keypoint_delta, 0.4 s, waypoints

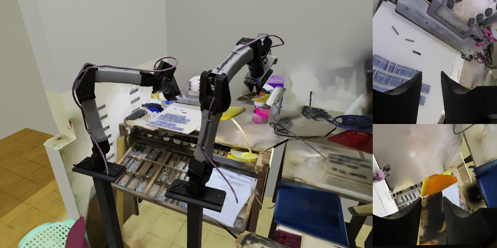R 311 365 1007, 39 77 51, 70 12 -71, 33. L -42 439 1124, 34 45 82, 85 -52 -7, 29. Camera 683, 0 47 88, 100 0 0

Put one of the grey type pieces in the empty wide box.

R619570478550511446500499488 L543502575407551508406520481
